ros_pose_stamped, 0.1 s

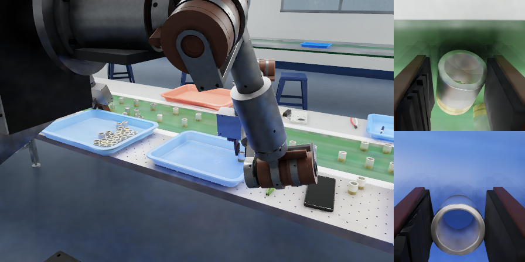R 487 -298 36, 25 4 -97, 12 -99 -1, 24. L 605 434 17, 42 0 -91, 0 100 0, 26. Camera -392 -647 478, 80 47 -37, 51 -86 0
right_pose: {position: {x: 0.4865, y: -0.2982, z: 0.0365}, orientation: {x: -0.990, y: -0.061, z: -0.127, w: 0.011}}
right_gripper: {position: 0.0237}
left_pose: {position: {x: 0.6054, y: 0.4338, z: 0.0166}, orientation: {x: -0.002, y: 0.976, z: -0.001, w: 0.217}}
left_gripper: {position: 0.0257}

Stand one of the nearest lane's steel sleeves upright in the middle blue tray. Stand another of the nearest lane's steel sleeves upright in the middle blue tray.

right_pose: {position: {x: 0.4867, y: -0.2984, z: 0.0366}, orientation: {x: -0.990, y: -0.061, z: -0.127, w: 0.011}}
right_gripper: {position: 0.0133}
left_pose: {position: {x: 0.6054, y: 0.4338, z: 0.0166}, orientation: {x: -0.002, y: 0.976, z: 0.000, w: 0.218}}
left_gripper: {position: 0.0141}
